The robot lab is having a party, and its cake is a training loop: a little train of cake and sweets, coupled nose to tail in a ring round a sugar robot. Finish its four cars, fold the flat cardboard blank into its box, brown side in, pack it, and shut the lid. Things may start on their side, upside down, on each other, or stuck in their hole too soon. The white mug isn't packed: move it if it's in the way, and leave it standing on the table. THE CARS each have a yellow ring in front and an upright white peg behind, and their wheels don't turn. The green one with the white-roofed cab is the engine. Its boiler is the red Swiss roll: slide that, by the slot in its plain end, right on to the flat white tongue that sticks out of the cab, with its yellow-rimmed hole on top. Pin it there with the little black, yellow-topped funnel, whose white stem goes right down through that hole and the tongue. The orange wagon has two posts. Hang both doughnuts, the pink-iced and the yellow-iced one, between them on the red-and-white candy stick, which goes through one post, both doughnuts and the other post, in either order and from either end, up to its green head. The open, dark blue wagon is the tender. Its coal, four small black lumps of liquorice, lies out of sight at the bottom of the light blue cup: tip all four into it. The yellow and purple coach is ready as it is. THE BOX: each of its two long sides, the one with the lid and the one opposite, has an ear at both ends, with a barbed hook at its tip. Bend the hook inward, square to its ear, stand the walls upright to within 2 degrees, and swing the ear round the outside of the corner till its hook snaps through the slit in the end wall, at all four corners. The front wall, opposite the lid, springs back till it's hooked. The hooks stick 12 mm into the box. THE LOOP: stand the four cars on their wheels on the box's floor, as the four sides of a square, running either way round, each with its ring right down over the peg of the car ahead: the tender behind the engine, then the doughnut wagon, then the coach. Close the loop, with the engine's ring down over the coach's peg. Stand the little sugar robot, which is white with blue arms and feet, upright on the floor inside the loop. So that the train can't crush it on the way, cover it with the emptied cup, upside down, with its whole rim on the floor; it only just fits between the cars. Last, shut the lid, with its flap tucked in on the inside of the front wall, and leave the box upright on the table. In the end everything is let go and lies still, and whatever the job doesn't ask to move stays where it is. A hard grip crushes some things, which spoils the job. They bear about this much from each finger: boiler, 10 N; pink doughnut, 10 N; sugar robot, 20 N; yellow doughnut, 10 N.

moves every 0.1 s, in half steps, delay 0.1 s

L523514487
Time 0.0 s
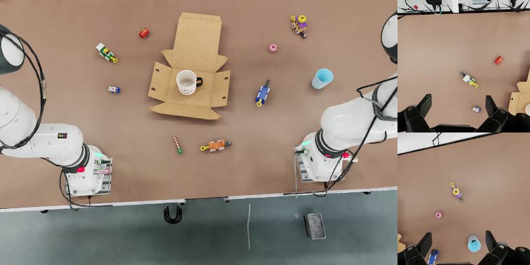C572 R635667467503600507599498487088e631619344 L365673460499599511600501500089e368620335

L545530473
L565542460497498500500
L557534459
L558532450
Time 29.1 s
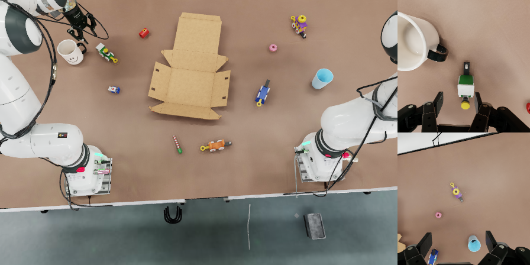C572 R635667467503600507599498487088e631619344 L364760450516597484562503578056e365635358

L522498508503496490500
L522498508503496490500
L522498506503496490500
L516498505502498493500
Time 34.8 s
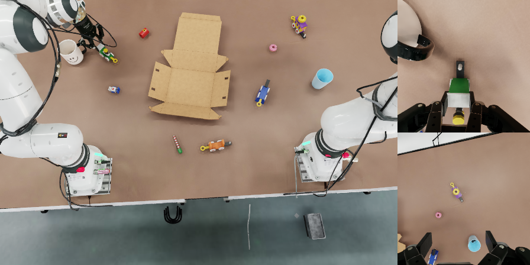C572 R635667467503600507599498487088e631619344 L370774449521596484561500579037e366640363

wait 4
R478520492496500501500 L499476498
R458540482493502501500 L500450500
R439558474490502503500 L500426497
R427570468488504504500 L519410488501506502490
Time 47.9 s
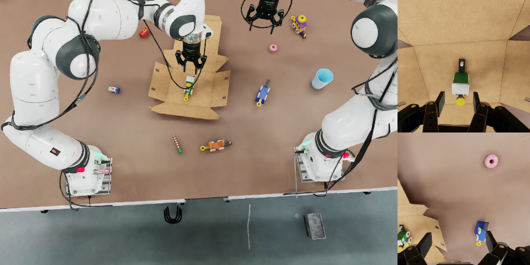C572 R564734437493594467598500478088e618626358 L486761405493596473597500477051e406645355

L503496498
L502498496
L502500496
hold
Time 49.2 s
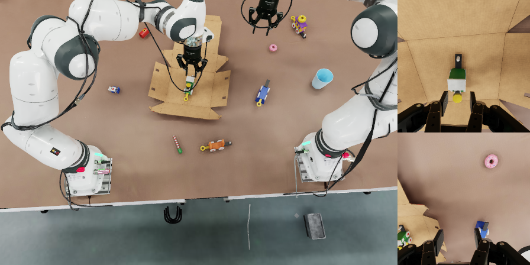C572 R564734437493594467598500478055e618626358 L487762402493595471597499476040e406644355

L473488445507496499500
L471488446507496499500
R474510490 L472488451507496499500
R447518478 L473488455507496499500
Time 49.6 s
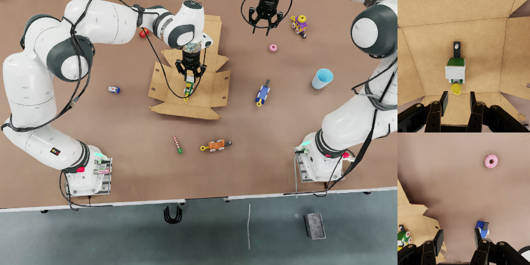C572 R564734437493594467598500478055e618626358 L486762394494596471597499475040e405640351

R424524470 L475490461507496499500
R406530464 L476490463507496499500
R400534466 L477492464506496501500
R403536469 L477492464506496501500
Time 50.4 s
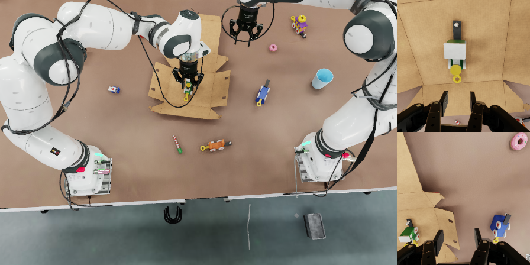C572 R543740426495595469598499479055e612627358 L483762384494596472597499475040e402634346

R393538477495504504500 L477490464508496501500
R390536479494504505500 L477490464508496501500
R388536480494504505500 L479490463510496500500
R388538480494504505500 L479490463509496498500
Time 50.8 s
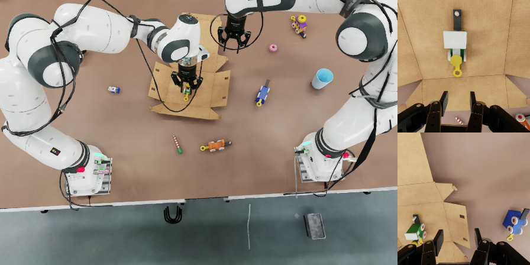C572 R531744421494595469598499478055e607630360 L482762379493596472597500475040e401632343

R390538482495504504500 L479490463509496498500
R390538482495502504500 L477490464512496499500
R388538480495502504500 L477490464514496499500
R392538482495502504500 L477490464514496499500
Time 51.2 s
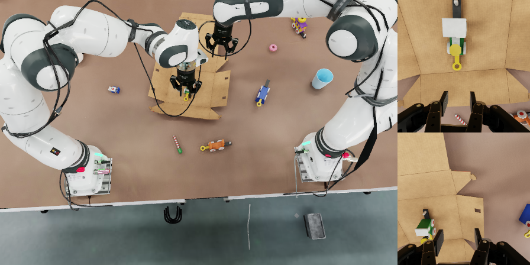C572 R518748416493595468598499478055e602634362 L481762374494596474597499475040e400630340

R392540482 L477488464514496499500
R392542482 L479488466516496498500
R392542482 L478488469518496497500
R391542481 L478488472519496498500
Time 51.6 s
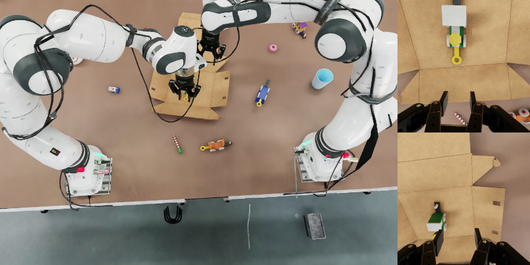C572 R505752411493594468598500478055e596638364 L480762370495597477597499475040e398627336

R390542482 L479488476519496498500
R392542482 L480488480519496498500
R418534493 L481488485520496497500
R444526503 L480488490523498497500
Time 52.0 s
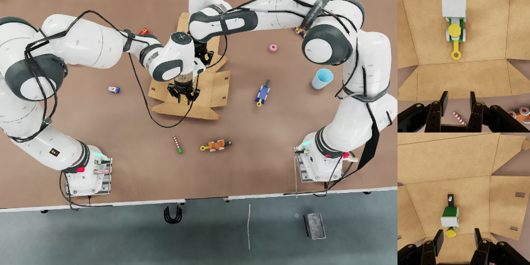C572 R494756406493595468598500478055e590644365 L480762367496598481597499476040e397625333

R467518510 L480488498536498495500
R478512514 L481488505547500492500
R484510512 L484486515555500490500
R486510511 L482482522558500490500
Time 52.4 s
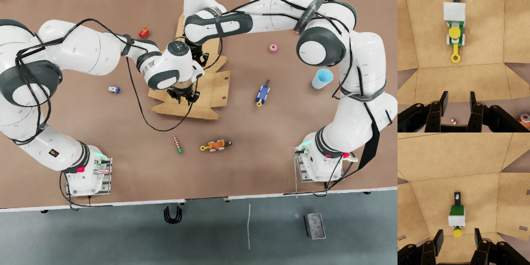C572 R488758405492594468598500478055e587647366 L480762367500600496597499476040e396623328

R486510508 L484478535559500487500
R491508505 L488476540557500486500
R494502499 L493476543556500484500
R498498497 L498478540552500485500
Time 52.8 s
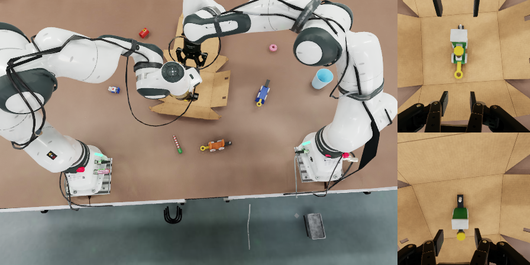C572 R487759407492594467597500477055e586649368 L480762373504597525597502476040e395621324

R500494497 L500480526537500486500
R503494498 L503482518529502488500
R503496498 L502484516523504490500
R503498498 L502486516518504491500
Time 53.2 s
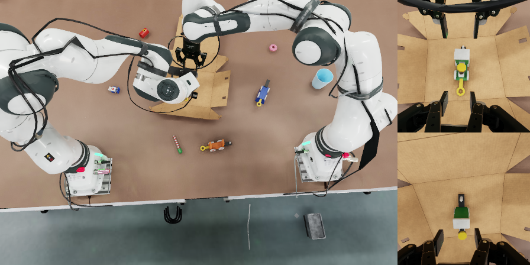C572 R486759407492594466597500477055e586650368 L480760379508589544597502477040e395621324

R503498498 L504486515517502492500
R503498498 L507488515517502492500
R504498499 L508490514517502492500
R504498499 L510492513516502495500
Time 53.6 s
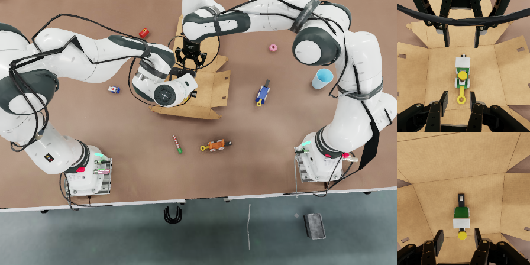C572 R486759407492594466597500477055e586650369 L480759382511585551597501477040e395621324

R504498499 L509494508512502496500
R504498499 L510496503508502497500
R504498499 L507500499505504496500
R504498499 L506500498
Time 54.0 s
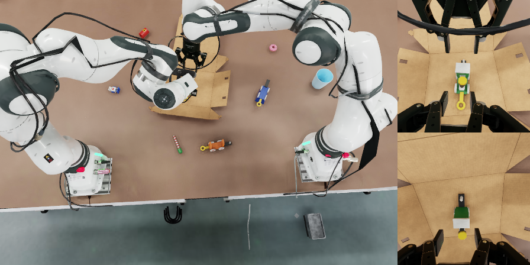C572 R486759407492594466597500477055e586650369 L480758384512583555597501478040e395621323

R504498499 L505502496
R504498499 L505502494
R504498499 L507502492
R504498499 L504502492
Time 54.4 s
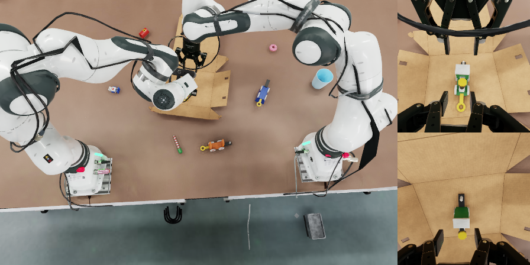C572 R486759407492594466597500477055e586650369 L480758385513582556597501477040e396621323

R504500499 L504502495
R504500499 L499500498
hold
hold
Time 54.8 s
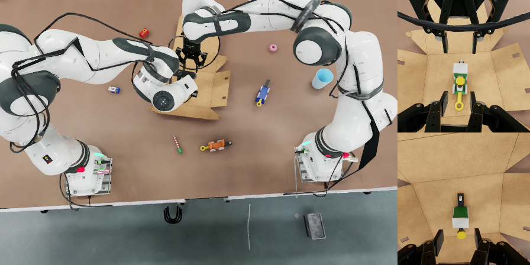C572 R487759406492594466597500477055e586650368 L481758384514582556597500476040e396622323

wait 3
R495524494
R495542486
R492554483
R487552487
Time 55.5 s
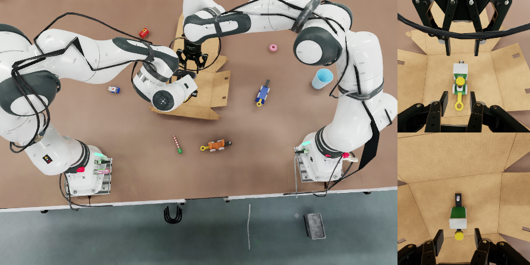C572 R488760406493594466597499477055e586650368 L481758384514582556597500476040e396622323

R484548489
R479544493
R479542496
R479540496
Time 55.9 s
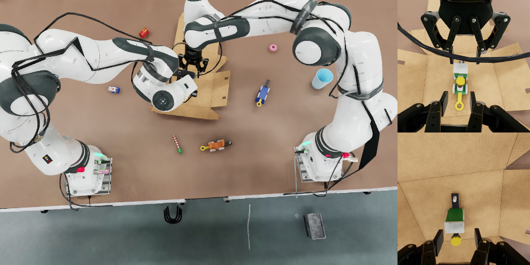C572 R488766403493594466597499477055e585650368 L481759384514582556597500476040e396622323

R479536499
R480536500
R480534500
R480536500
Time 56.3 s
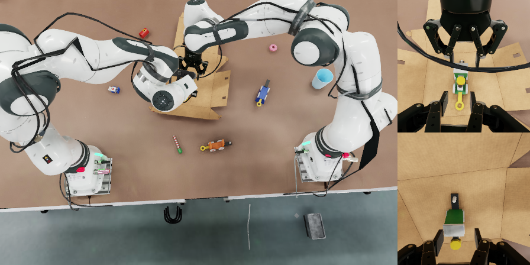C572 R488768402493594466597499477055e585651369 L481759384514582556597500476040e396622323

R480532500
R481528502
R482522503
R484520505
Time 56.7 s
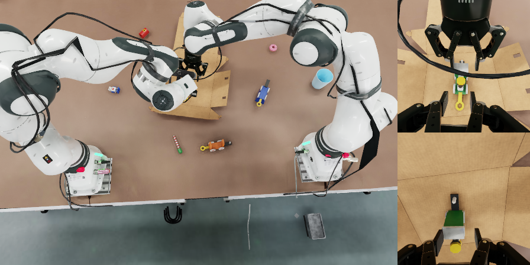C572 R488770401493594466597499477055e584652369 L481759384514582556597500476040e396622323

R484518505
R484518505
R484516505
R487512503
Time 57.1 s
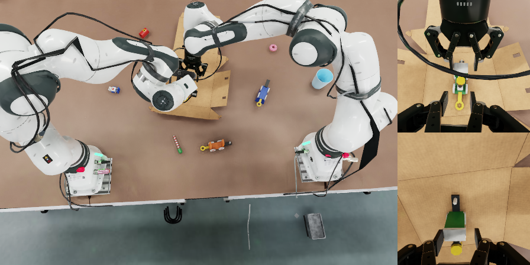C572 R487772401492594466597500477055e584653369 L481759383514582555597500476040e396622323

R488506504
R492500506
R495498506
R498496504
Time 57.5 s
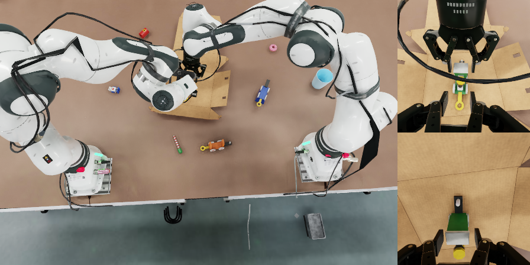C572 R486773401492594467597500477055e583654369 L481759384514582556597500476040e396621323

hold
R503498498
R504500495
R504500495
R504500495
R505498496
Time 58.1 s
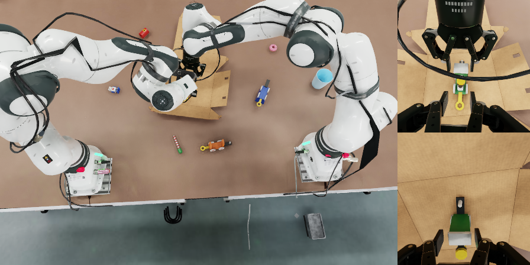C572 R485773402491594467597501477055e583654369 L481758384514582556597500476040e396621323

R503498498
hold
R502498499500502500460
R500498500500502500460
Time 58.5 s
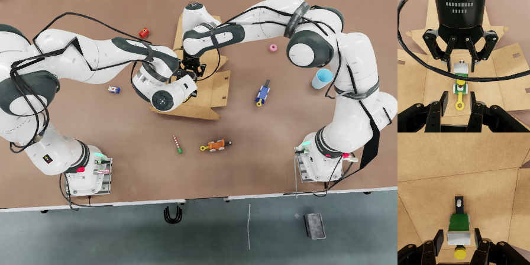C572 R485773402492594467597500477055e583654369 L481758384514582556597500476040e396621323

R500498500500502500460
R500498500500502500461
R500498500500502500462
R500498500500502500462
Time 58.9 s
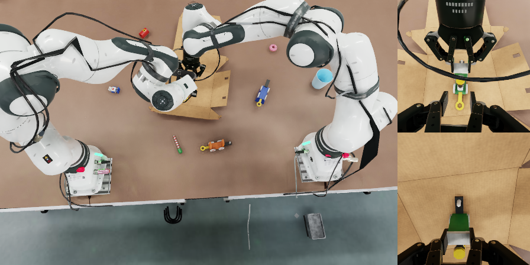C572 R485773402492594467597500477038e583654369 L481758384514582556597500476040e396621323

R500498500500502500462
hold
hold
hold
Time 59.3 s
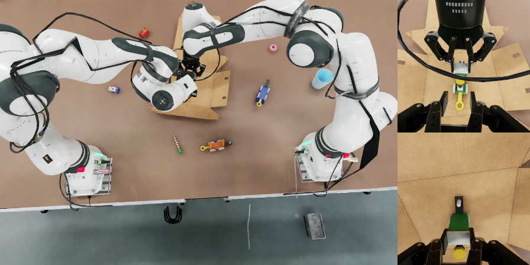C572 R485773402492594467597500476038e583654369 L481758384514582556597500476040e396621323

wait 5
L505518519
L507532535
L511544547500502500500
L516546543
L524552537
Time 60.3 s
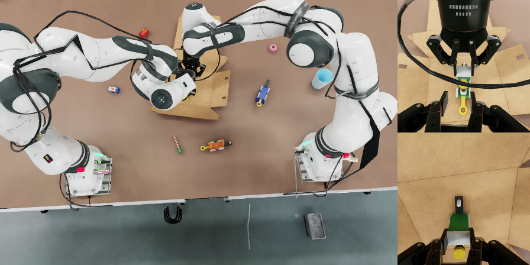C572 R485773402492594467597500476038e583654369 L479760387514581557597501475040e396622325

L528552529
L528548524
L527542522
L525538519
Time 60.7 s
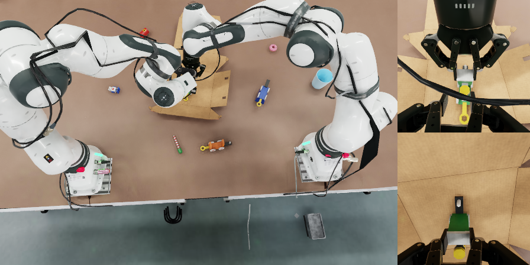C572 R485773402492594467597500476038e583654369 L480764391513581557597502474040e399624329

L525534519
L522534518
L521534517
L519532515
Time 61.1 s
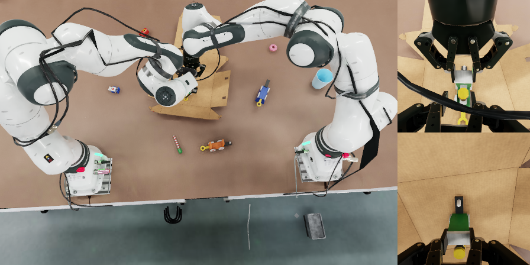C572 R485773402492594467597500476038e583654369 L481767393513581557597502474040e402626331

L519528511
L519524508
L518520507
L518518507
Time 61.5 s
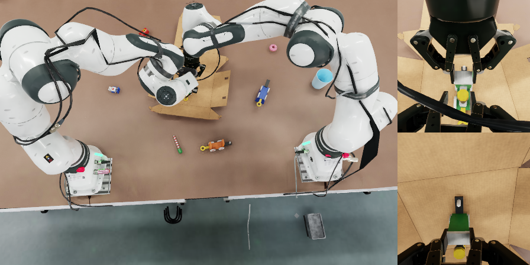C572 R485773402492594467597500476038e583654369 L481768394513581556597502474040e403628333

L515516506
L511514504
L506508501
L503502498
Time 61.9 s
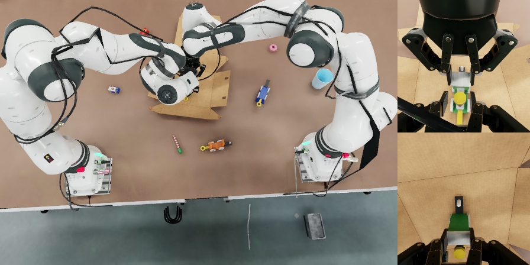C572 R485773402492594467597500476038e583654369 L483771395514582555597500475040e404629334

L500496497
L500494497
L500494497
L500494497
L499494498
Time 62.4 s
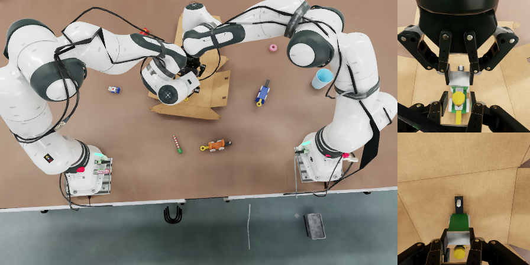C572 R486773402492594467597500476038e583654369 L484771395515582555597500475040e405630335

L497494500
L496494501
L496494501
L496494501
L497494500
L497496500501500502460
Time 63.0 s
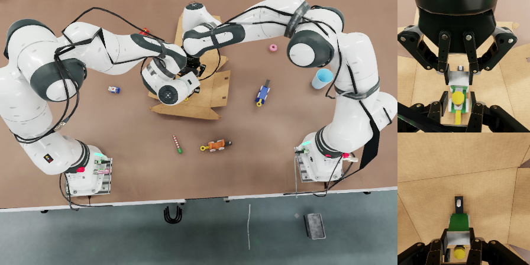C572 R486773402492594467597500476038e583654369 L484771395515582555597500475040e405630334

L496496498501500502460
L496498498500500503462
L493500498500500503478
L493500498500500503480
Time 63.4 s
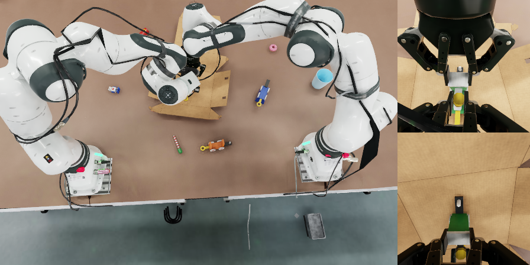C572 R485773402492594467597500476038e583654369 L484771395515582556597499475020e405629334

L493500498500500503480
L494500499500500503480
L496502498
L496502498
L496502498
L496502498
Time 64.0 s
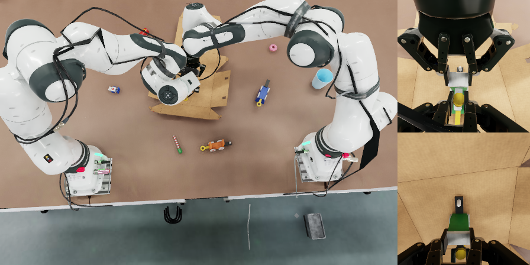C572 R485773402491594467597500476037e583654369 L484771395515582556597500474020e405629334

L496502498
hold
hold
hold
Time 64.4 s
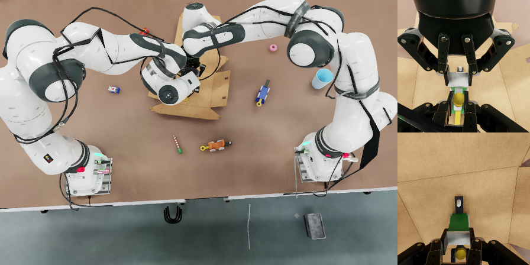C572 R485773402491594467597500476038e583654369 L484770395514582556597501475020e405629334

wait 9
L498494497508500497490
L498486497518500494490
L498468494527500492490
L498452494531500491490
R504502502 L496418485525500490490
R506504505 L491386479518500491490
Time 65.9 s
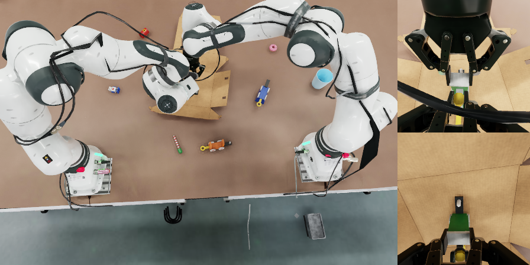C572 R485772401491594466597501476038e583654369 L483768393514576564597502476019e404628331

R508504507 L466386479505498491490
R506504508 L440396481498496491490
R497498500 L427412488491494492490
R494498495 L448438495491496492490
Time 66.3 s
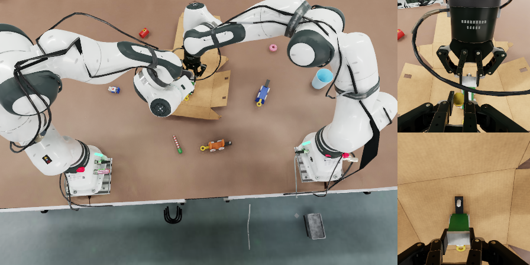C572 R486773402492594467597500475038e583654369 L477756390514573567598501478019e395621323

R492498493 L445456507484492489490
R494498495 L443466514480490488490
R494498495 L436472519475486487490
R494498495 L430472531471484485490
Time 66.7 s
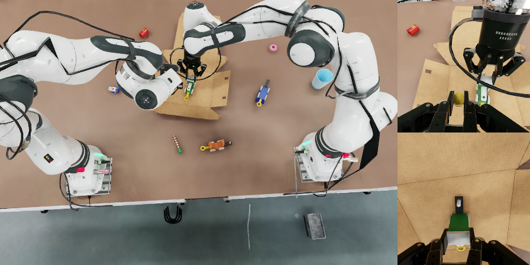C572 R486773402492594467597500476038e583654369 L465751390511578562599498485019e385617316

R494498495 L430472537469482483490
R495498496 L443472537474486482490
L445476540474484482490
R498498504 L445482543474482482490
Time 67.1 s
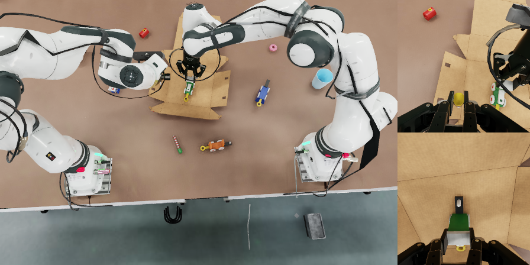C572 R486773401492594466597500476038e583654369 L451750394508587548600493497019e378616314

R499498506 L462482539479486483490
R499498506 L460484549478484484490
R499498506 L459486555475480484490
R499498506 L474484548482486486490
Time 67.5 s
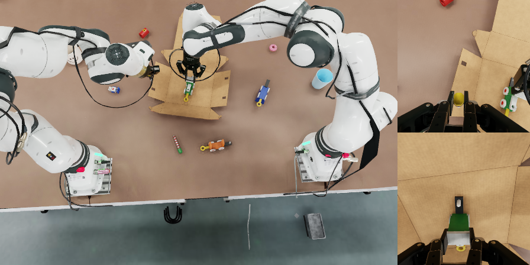C572 R486773401492594466597500476038e583654369 L441751397508593536599489508019e374615313

R499498506 L470490556480484488490
R499500506 L467494561477480487490
R500500503 L481490558481484489490
L478494576480482490490
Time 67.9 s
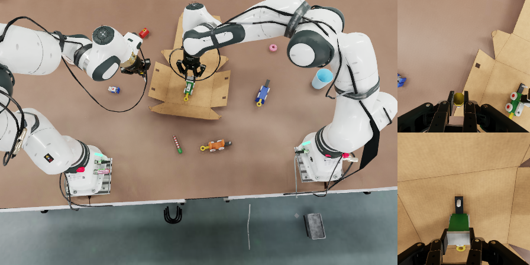C572 R486773402492594466597500476038e583654369 L431753401511597520596484522019e373615315

L475502588475480491490
L485502585484484495490
L478512598482482496490
L472520605476478496490
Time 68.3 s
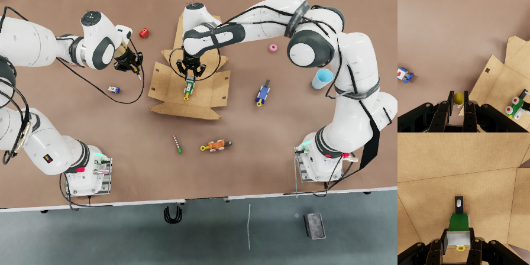C572 R486773402492594467597500476038e583654369 L425754404516598508593483533019e373616317

L478518596483484498490
L465524608482482499490
L459530613476478498490
L467524601482482499490
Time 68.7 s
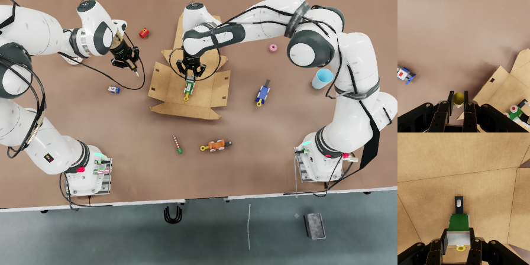C572 R486773402492594467597500476038e583654369 L420758410520598494588485545019e379618326

L460534612479482499490
L459542613476480498490
L466538603482484499490
L458550609480484500490
